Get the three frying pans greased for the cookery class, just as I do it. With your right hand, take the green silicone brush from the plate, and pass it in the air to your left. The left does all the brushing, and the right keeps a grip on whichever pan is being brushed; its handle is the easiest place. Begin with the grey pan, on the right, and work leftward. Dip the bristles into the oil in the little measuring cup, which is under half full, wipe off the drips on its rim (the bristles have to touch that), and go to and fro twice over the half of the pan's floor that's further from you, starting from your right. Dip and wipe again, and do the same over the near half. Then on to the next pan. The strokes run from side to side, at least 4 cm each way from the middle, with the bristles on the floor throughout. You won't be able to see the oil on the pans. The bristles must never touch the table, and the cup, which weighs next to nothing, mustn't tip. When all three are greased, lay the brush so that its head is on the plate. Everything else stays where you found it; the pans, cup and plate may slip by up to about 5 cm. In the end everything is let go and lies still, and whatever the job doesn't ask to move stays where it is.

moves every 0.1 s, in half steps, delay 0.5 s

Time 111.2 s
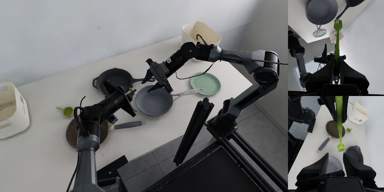C552 R501647379431570484445462574041 L489637367553533578435456562014

R510480502505496509500 L512488511507504502490
R508482501504496507500 L509490511507502502490
R510482502505498509500 L511492509507502502490
R511480501505496509500 L513490509507504502490
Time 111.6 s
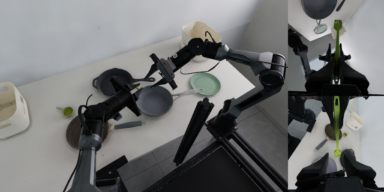C552 R503642379426566484443453567041 L495634367557528577441449563014

R511478501506496510500 L513492509507504502490
R507482502504498507500 L509494508507502502490
R506486500 L504496510
R504492502 L501498510
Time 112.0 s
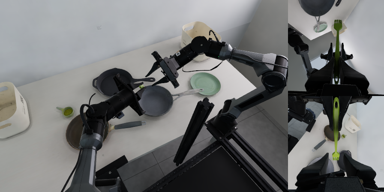C552 R504640380424563484443448564041 L498632366560526576444446563014

R504492502 L498500510
R504492502 L498502510
R503492500 L498502510
R503494500 L497500508
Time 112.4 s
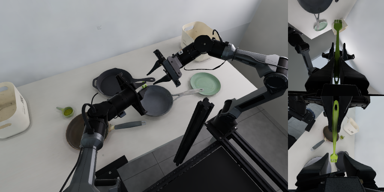C552 R505638380422561484443444561041 L500631366562524575445444563014

L498500504
hold
hold
hold
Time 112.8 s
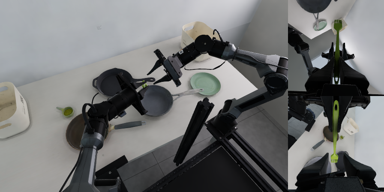C552 R505637380422561484444444561041 L499631367561524576445444562014

hold
hold
hold
R478518496
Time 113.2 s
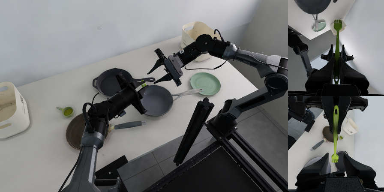C552 R506637380422560484445444562041 L499631368560524576445444561014

R457538493498500501500
R447544493
R446542496
R461530497
R469520498
R480514499
R486508499
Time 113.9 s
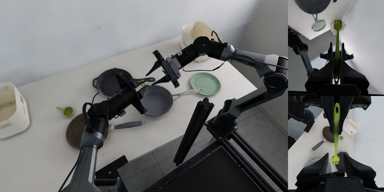C552 R502641379422560484445445562041 L499631368560524576445444561014

R490506501501500502460
R493506501500500500460
R493506501500500500474
R493508501500500500493
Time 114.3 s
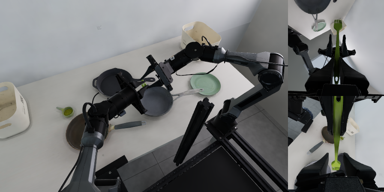C552 R497644378421560484445444562041 L499631368560524576445444561014

R493506501500500500493
R494506500500500500493
R497506500
R499504498 L503498497
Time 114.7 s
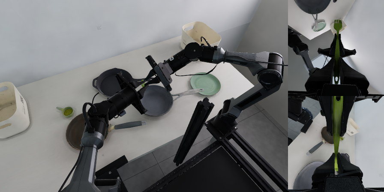C552 R497644378421559484445444562008 L499631368560524576445443561014

R499504498 L503498497
L503498497
L504498499499502498540
L504498499499502498540
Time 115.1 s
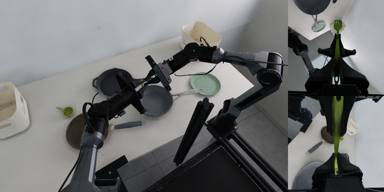C552 R496644379421559484445443562008 L498631368559524577445443561014

L503498497499502498534
R501490502 L500502500498500501514
R501488502
R501490502 L497504503
R501490502 L496504501
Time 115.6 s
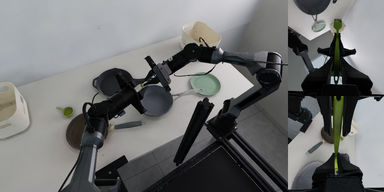C552 R496646378422560483444445562008 L499631368560524576445444561046

R501490502 L496504501
R500490500 L477494483501500502500
R500492500 L459482464502500499500
R515490508502502499493 L444480445501498502500
